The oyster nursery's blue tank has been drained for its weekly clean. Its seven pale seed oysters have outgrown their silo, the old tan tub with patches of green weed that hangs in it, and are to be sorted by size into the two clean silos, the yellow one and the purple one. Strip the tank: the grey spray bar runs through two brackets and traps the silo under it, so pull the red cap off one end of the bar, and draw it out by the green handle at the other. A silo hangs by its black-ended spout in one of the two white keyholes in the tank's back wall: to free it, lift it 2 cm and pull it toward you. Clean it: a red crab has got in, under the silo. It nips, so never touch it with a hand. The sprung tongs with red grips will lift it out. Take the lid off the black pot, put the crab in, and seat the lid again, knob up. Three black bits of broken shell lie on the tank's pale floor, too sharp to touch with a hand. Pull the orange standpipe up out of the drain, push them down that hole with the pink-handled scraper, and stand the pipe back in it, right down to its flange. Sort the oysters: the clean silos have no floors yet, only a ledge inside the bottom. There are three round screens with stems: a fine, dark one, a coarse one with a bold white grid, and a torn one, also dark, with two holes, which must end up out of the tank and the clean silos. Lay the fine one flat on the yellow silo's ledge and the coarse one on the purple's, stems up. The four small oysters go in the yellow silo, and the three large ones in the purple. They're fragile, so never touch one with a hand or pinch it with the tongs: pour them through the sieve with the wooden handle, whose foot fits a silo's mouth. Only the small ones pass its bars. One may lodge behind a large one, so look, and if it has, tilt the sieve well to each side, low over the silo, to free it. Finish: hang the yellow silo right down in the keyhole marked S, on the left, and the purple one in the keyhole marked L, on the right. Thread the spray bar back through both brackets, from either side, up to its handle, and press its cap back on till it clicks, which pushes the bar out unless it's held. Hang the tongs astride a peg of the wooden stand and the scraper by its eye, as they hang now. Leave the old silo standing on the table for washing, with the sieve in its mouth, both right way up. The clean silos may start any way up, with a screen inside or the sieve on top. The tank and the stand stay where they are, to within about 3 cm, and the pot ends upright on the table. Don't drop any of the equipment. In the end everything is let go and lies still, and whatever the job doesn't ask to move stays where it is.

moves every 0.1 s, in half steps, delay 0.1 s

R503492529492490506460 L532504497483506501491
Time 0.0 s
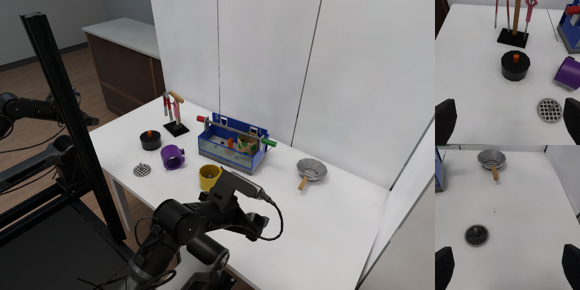C538 R522631354562557554571489430100 L393630454553557562578494438100

R506482557487478513460 L563508495464512501491
R507476603480466519460 L600514492443516497495
R507472634475456520467 L624512493431518492500
R501488652474456519480 L632514500426510489500
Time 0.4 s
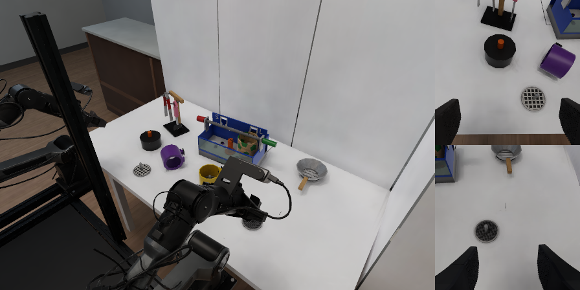C538 R523629366546570554581491443042 L405634452555574540574478437092

R495504657474456519493 L634518506423502488500
R484524653474464516500 L631528514423492488500
R482536647475466513500 L627536519421484490500
R465552640477466513500 L621548527424476490500
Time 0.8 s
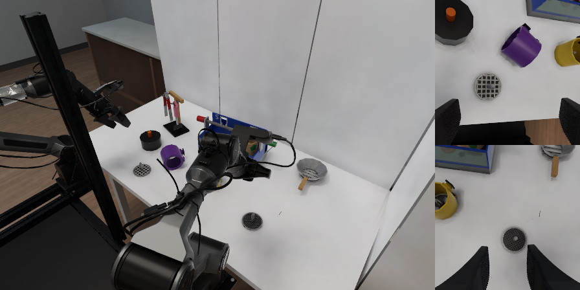C538 R521632387527582550592493462035 L422639452557582508574454450092

R457562634479468512500 L615558535427470493500
R447574624480470511500 L605574543431462498500
R442582618479472509500 L598586546432458502500
R437590606481472508500 L582598546438454507500
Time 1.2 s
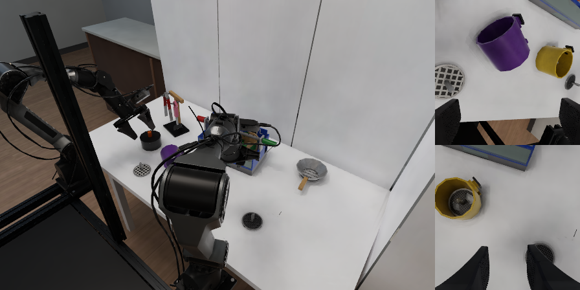C538 R513646410511592538598496481035 L441653457557579479580441492092

R433596597481474508500 L571604545444454510500
R431598580482476507500 L552588538458462509500
R432598569484478506500 L535570530469470507500
R446578550487482503500 L522538521484482503500
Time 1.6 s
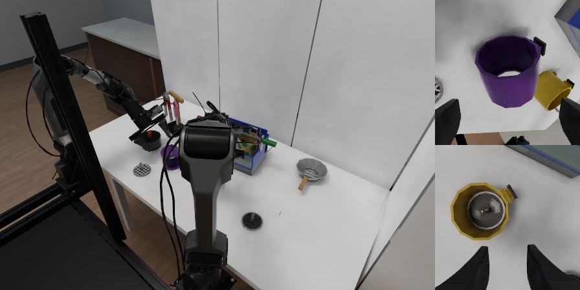C538 R504661421503596528600499493035 L449668461557577470582448522092

R458558537491486502500 L514516514493490501500
R476530525497492500500 L509504511
R488512517 L508500509
R495502512 L506500508
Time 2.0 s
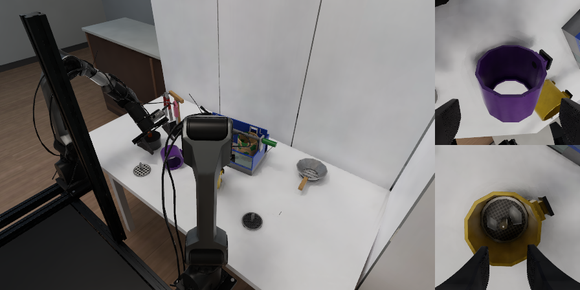C538 R498670426501598522600500499035 L451671462557576469582450529092

R498498510 L506500508
R498498510 L505500506
R498500507 L502500506
R498500504
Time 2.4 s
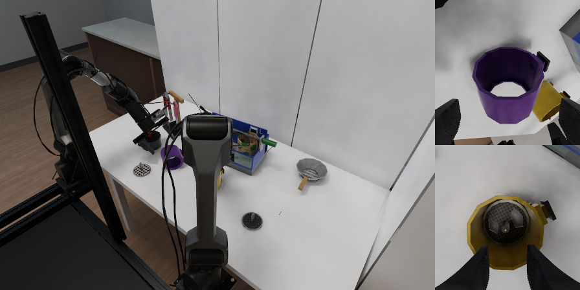C538 R497670427500597523600500499035 L451671463558576470581450530092

hold
hold
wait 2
R501518504493500501500 L513516484
R500536513484498500500 L527532470
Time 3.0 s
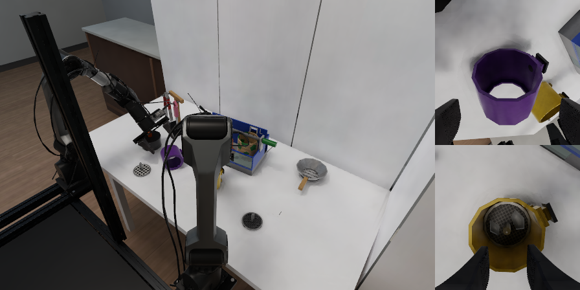C538 R497670428500597523600500500035 L452671464558576470581450531092

R503552513476500502500 L537546459
R504558507470500501500 L537552451
R504552499472500500500 L532548458
R503542495474500500500 L526540466
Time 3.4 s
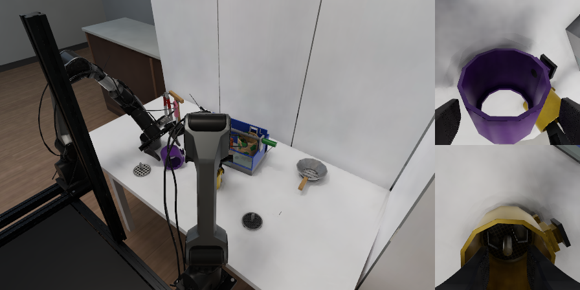C538 R497679431501599511600499501035 L459678458559576471581450531092

R504524492483500501500 L514524476
R502510490488502502500 L503514485
R502504490494502502500 L495506488
R502502490 L494506489
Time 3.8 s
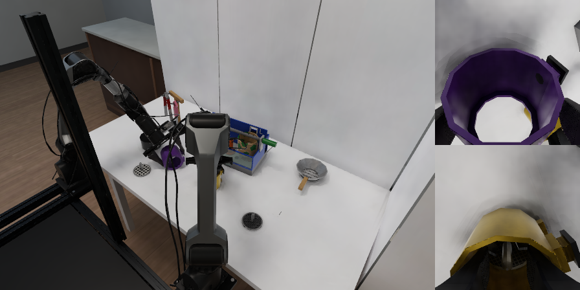C538 R497682432501600506600499501035 L461681457559576471580449531092

R504502492 L494504489
R504502492 L494504489
R504502492 L495504491
R503500495 L496502493
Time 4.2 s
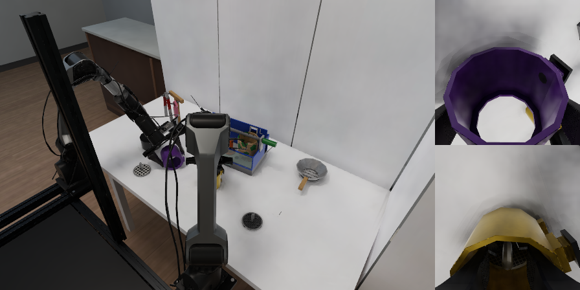C538 R497682431500600505600500500035 L460681456558576471581450531092

R502500496 L499502496
hold
hold
hold
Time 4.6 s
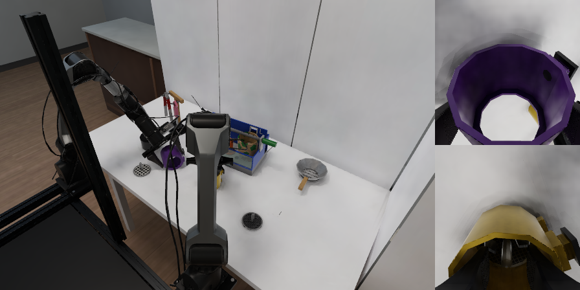C538 R497682431500600504600500500035 L460682455558576470581450530092

hold
R502500499499500498465 L500500500502500499460
R502500499500500500465 L500500500502500499460
R500500500500500500480 L500500500500500500460
R500500500500500500492 L500500500500500500460
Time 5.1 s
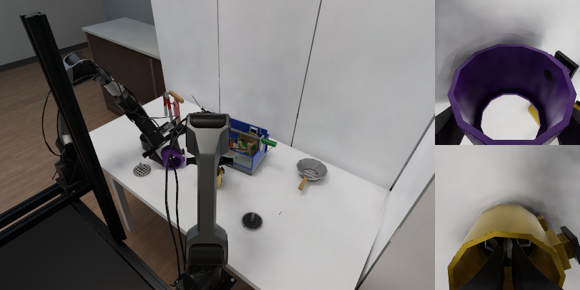C538 R497682431500600504600500500009 L460682455558576471581449530078

R500500500500500500492 L500500500500500500460
R500500500500500500492 L500500500500500500460
R498488507504498499492
R496474511507498499492
R496464498507498499492
R496454485506498501492
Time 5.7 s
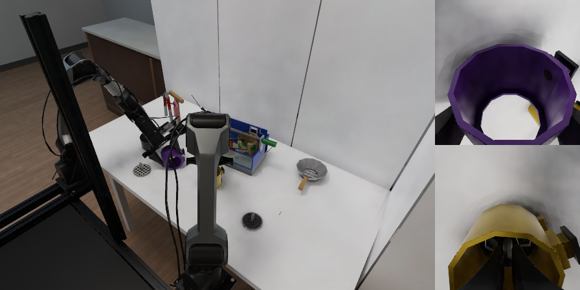C538 R497681431500600505600500500009 L460682455558576471581449530078

R498454463508498501492 L500472500503500500490
R497460440510498500492 L500444500506500501490
R495450475526498500492 L510444502536502499490
R495436522541500500492 L519456505563504497490
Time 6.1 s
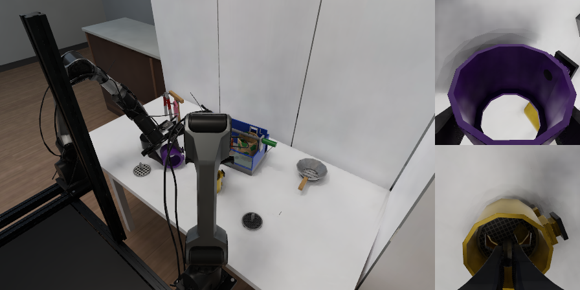C538 R497674423500600509600500500009 L460677454557578474582449528078

R504422551544502500492 L528476508585506500490
R509416555538504499492 L526488512592504502490
R550440516517512499492 L527490517591502500490
R589464486502524499492 L525490518588502500490
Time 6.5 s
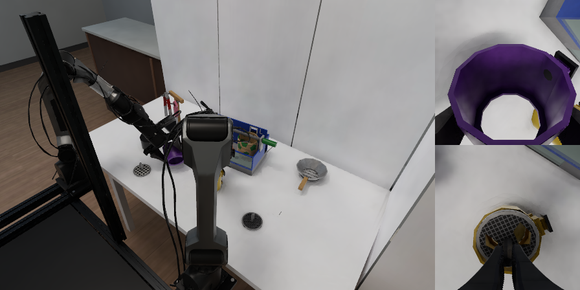C538 R498665429500597525600500499009 L464676454556583504583444501078

R629480461490528500492 L527492520586504504490
R644488451486528501492 L525498518584504511490
R648490450487524503492 L524502516582502518490
R645494450487522503492 L528498515582502521490
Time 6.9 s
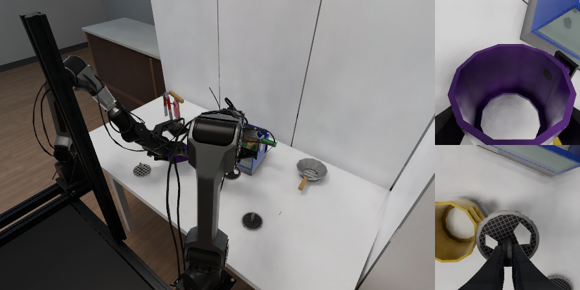C538 R519663422503598519599500483009 L467677455553576539585455473078

R631524441479516507492 L530498514582502523490
R616552430472514510492 L529500513583502525490
R586574437473506512492 L525498511570502522490
R562582449479502509492 L519494510558500517490
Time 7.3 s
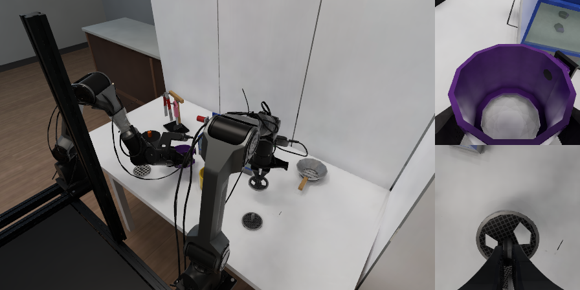C538 R541667412501600507596501472009 L471680456544559567588484456078

R538572474490496503492 L512488508535500508490
R525558492499492498492 L508486506518498500490
R515548506502494496492 L507484505507498496490
R511544507503494495492 L507486505505498496490
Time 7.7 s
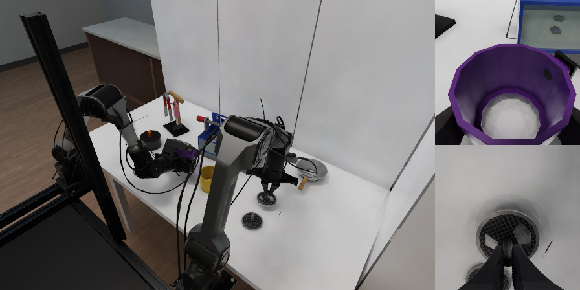C538 R547678407497600500596503472009 L472681457541549577588499453078

R509528511505496493492 L508486504
R511516514508498494492 L507486505
R509506511506498495492 L505488503
R505504506 L503492503
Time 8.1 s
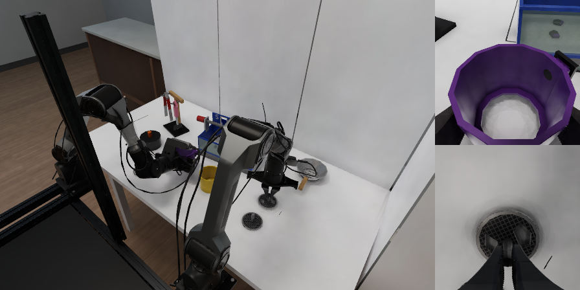C538 R548683409499600502596502473009 L472680457541548577589499453078

R503502503 L501496502
hold
hold
hold
hold
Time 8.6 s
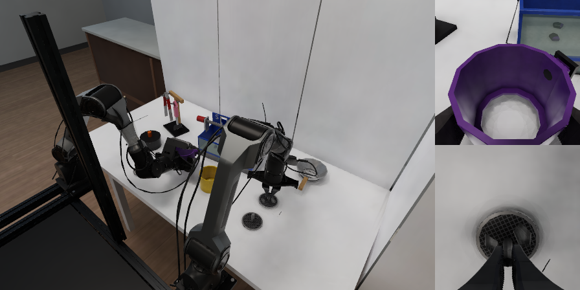C538 R549683409500600504596501473009 L473680457541547578589499454078

hold
hold
hold
R499502498500500500526
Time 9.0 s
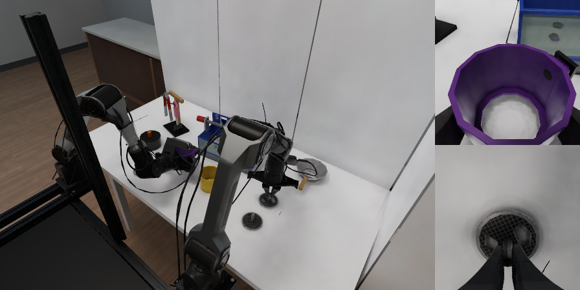C538 R549683409500600504596501473009 L473680457541547578589499454078

R499502498500500500526
R500500500500500500519
hold
hold
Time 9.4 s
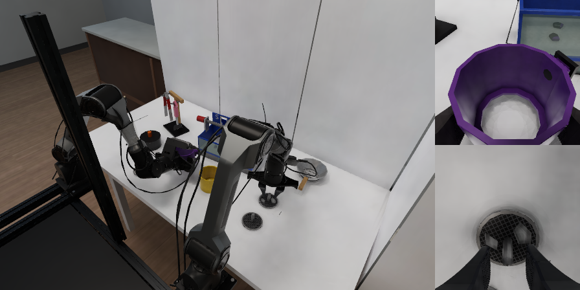C538 R549683409500600504596501473033 L473680457541547578589499454078

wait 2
R499472498 L500512503
R497444497 L499526506
R491428486502504499500 L499534506
R485422479505508496500 L500536503503502500490
R459448448513522494500 L500526503
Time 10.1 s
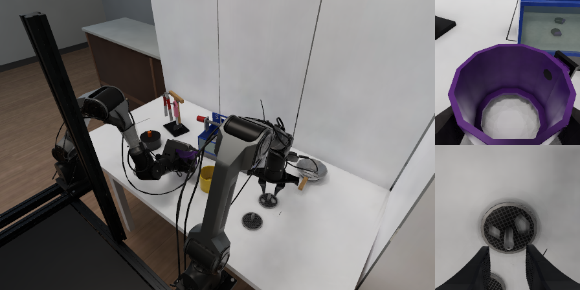C538 R548675408501600506596500473033 L472683457541547578589499453078

R431474417519534492500 L501516502
R418494401522542492500 L501508502
R424496408527546488500 L501504502
R444494432522538489500 L500504503
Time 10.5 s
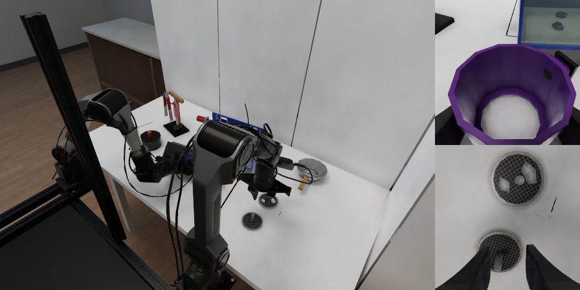C538 R537672394506599512591499458033 L472684457542547578588499453078

R459494453519528492500 L498506501
R479494478512516495500 L498504501
R491494495507508496500 L498504501
R498494504505502496500
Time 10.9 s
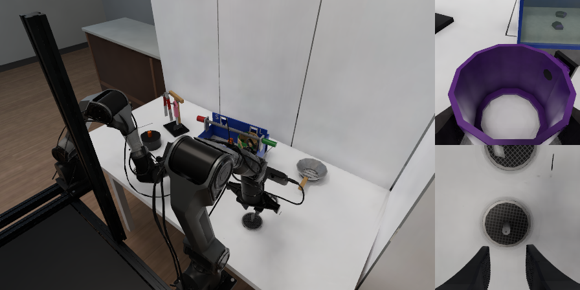C538 R531672385512598518583500445033 L473685457542546578588499453078

R499496506
R498496504
R498496504
R498496504
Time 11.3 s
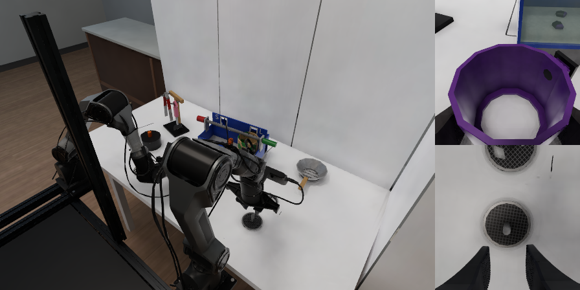C538 R531671385513597519583500445033 L473685457542546578588499453078

hold
hold
hold
hold
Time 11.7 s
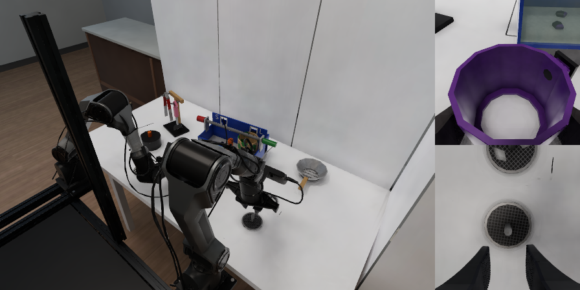C538 R531671386514597520583500444033 L473685458542546578588499453078

L500500500500500500516
L500500500500500500516
L500500500500500500514
hold
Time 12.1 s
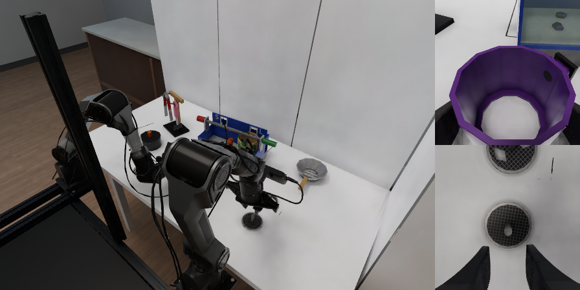C538 R531671386514597520583500444033 L473685458542546578588499453091

hold
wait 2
R507528505489502509500 L489474478
R513554510477504516500 L477446457
R514566514473504520500 L463430445492518496500
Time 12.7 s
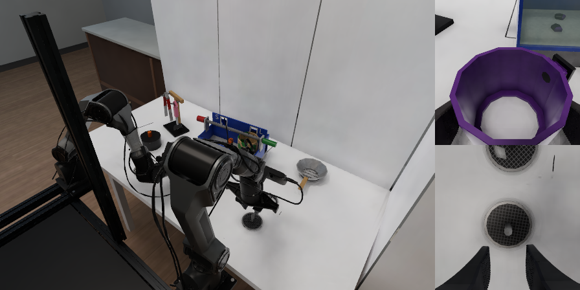C538 R531673386512598517583500444033 L472683456543546578588498453092

R514564514473504520500 L453428446488534495500
R509542505482502512500 L447456464467550488500
R504522499489502509500 L447482476449560485500
R502506496494502505500 L435500481430558493500
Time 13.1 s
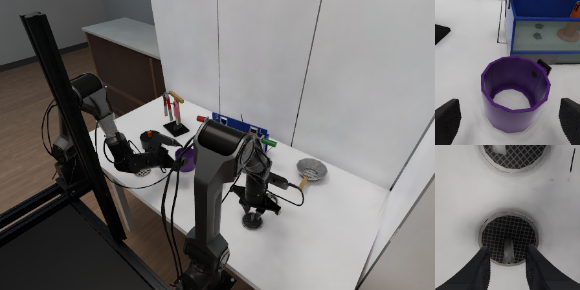C538 R532682388504600505583500445033 L465672450558550564578489438092

R503502497 L418506482424552506500
L393506480441552536500
L371508482462556557500
L374508482488560570500
